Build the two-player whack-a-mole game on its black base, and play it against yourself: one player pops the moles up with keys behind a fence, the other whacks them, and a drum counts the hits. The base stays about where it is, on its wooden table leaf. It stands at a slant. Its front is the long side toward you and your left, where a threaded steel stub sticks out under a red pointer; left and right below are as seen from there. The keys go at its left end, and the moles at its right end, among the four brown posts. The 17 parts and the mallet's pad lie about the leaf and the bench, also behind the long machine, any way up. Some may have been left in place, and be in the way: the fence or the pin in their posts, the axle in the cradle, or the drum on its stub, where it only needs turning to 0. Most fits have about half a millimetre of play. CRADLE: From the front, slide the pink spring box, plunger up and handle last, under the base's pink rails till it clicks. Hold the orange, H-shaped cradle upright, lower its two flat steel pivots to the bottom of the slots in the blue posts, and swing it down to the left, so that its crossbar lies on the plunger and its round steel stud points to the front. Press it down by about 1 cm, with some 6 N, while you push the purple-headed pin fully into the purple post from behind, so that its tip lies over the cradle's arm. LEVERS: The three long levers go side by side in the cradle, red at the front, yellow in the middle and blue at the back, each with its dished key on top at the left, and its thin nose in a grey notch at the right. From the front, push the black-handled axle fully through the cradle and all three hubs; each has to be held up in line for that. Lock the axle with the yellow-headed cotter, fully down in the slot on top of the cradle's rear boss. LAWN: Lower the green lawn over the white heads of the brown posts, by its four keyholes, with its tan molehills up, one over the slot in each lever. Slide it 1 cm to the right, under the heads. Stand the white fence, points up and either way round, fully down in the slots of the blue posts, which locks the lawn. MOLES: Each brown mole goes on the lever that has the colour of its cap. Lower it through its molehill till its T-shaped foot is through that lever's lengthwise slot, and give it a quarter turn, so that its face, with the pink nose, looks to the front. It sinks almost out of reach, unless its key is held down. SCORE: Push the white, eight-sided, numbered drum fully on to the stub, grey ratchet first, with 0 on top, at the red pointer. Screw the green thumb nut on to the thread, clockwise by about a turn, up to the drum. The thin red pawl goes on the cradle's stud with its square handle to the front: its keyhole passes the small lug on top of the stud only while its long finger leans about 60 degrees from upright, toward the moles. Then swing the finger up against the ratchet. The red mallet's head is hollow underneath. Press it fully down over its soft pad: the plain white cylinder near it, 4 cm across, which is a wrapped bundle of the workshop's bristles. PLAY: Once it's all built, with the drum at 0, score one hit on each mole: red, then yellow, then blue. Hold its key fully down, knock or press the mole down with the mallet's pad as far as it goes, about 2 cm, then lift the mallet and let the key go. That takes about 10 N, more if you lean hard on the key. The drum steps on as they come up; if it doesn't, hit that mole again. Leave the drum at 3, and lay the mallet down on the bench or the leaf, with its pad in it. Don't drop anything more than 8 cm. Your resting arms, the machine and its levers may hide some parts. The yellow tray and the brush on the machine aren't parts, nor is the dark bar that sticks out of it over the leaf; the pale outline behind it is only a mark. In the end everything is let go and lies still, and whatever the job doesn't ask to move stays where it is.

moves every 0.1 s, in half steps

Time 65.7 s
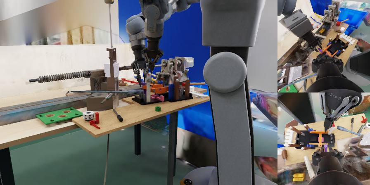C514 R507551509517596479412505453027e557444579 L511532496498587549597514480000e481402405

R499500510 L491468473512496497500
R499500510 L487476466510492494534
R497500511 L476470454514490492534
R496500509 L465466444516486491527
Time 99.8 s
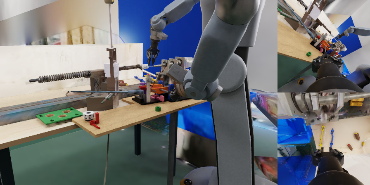C514 R522544634489595528414505449029e601422597 L531552472485535592560429537015e542463338

R506544566502514499500
R505528544502510499500
R502524538501508502500e484524500
R499530538499508503500
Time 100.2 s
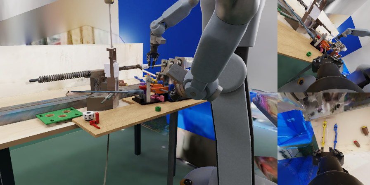C514 R523551642490595529411504455029e597426597 L531552472485535592560429537015e542463338

R503532540500508500500
R500524532500506500500
R498512520
R500512516502504499500
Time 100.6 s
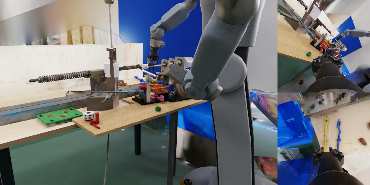C514 R524555647492595529409505459029e593430596 L531552472485535592560429537015e542463338

R497512515
R496512514
R499510514501502502500
R497510511
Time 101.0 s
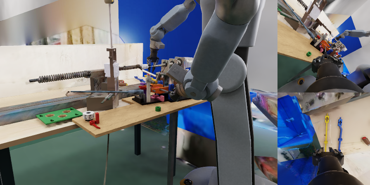C514 R524558649492595529408505460029e591432596 L531552472485535592560429537015e542463338

R497510511500502500500
R496508509
R498504508
R498502504
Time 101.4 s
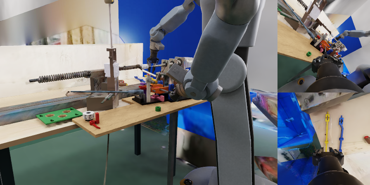C514 R524560651493595530408505461029e590433595 L531552472485535592560429537015e542463338

R497500502
R496500500
R496498500
R496498500
R496498500
R496498500
R496498498
R496498498
hold
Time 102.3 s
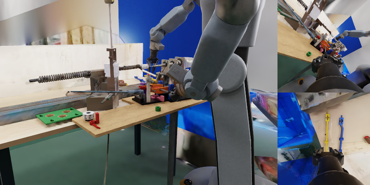C514 R524560651493595529408505461029e589434595 L531552472485535592560429537015e542463338

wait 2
R495516503498502504500
R493528504498504504500
R499534505499504503500
R496526505499502503500
